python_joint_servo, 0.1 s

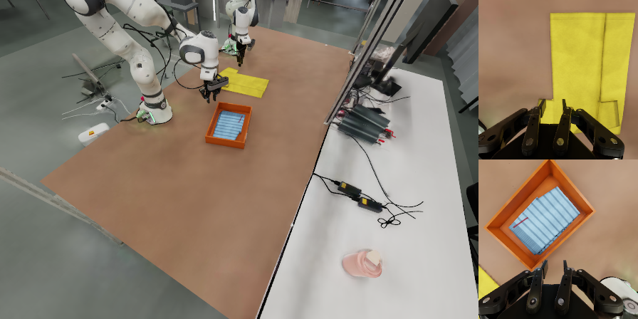R joints 47 -27 -24 -162 -16 133 61, 309 -380 157, -3 -4 -100, -39 -92 4, 39. L joints -21 -6 -41 -156 -8 150 -65, 206 184 96, 1 0 -100, 19 -98 0, 40. Camera 873 -1142 877, -24 53 -81, 88 48 5
right.servo_j([0.824, -0.470, -0.425, -2.821, -0.271, 2.329, 1.059])
right.gripper.move(0.039)
left.servo_j([-0.365, -0.112, -0.720, -2.715, -0.134, 2.611, -1.129])
left.gripper.move(0.040)

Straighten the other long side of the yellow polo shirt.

right.servo_j([0.752, -0.554, -0.484, -2.839, -0.309, 2.314, 0.977])
right.gripper.move(0.040)
left.servo_j([-0.368, -0.117, -0.721, -2.737, -0.164, 2.627, -1.126])
